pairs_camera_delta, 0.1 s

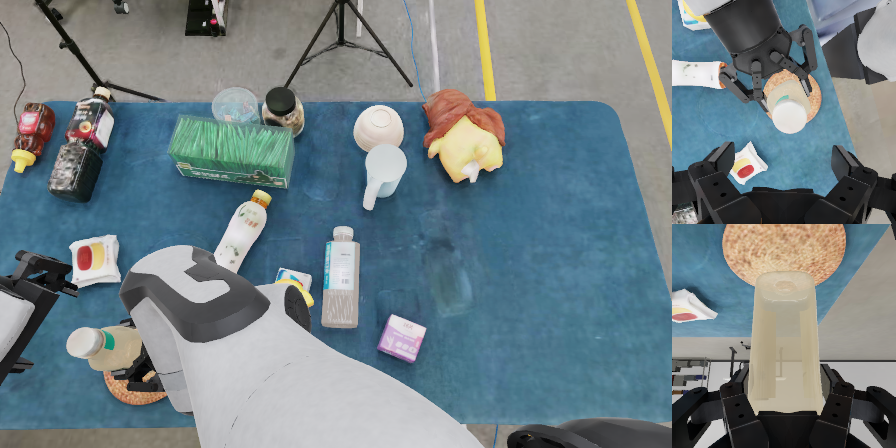R -324 192 654, -86 26 44, 9 92 -38, 59. L -350 124 518, -2 36 93, -39 86 -34, 85. Camera 846, 1 -37 -93

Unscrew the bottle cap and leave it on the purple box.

R: position x=-20 y=+12 z=+45 rotation rx=+0.6 ry=-0.7 rz=-0.1 grip=-39 | L: position x=-5 y=+20 z=+22 rotation rx=-1.0 ry=+1.6 rz=+2.5
